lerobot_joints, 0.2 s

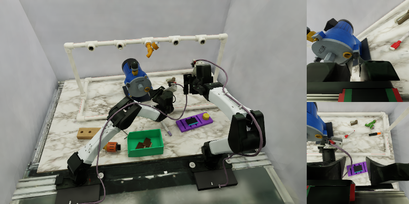R joints 6 61 49 -17 5 3, 334 -279 222, 87 2 -50, 2 -100 0, 66. L joints -57 151 106 49 -70 46, 459 -84 109, 97 23 3, 19 -71 -68, 16. Camera -425 22 886, 71 -9 -70, -12 -99 0
{"right_j1.pos": 5.7, "right_j2.pos": 61.5, "right_j3.pos": 49.1, "right_j4.pos": -17.2, "right_j5.pos": 4.8, "right_j6.pos": 2.6, "right_grip.pos": 76, "left_j1.pos": -56.9, "left_j2.pos": 151.2, "left_j3.pos": 105.6, "left_j4.pos": 48.9, "left_j5.pos": -70.0, "left_j6.pos": 46.2, "left_grip.pos": 19}

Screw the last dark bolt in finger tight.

{"right_j1.pos": 5.7, "right_j2.pos": 61.5, "right_j3.pos": 49.1, "right_j4.pos": -17.2, "right_j5.pos": 4.8, "right_j6.pos": 2.6, "right_grip.pos": 76, "left_j1.pos": -56.9, "left_j2.pos": 151.2, "left_j3.pos": 105.6, "left_j4.pos": 48.9, "left_j5.pos": -70.0, "left_j6.pos": 46.2, "left_grip.pos": 47}
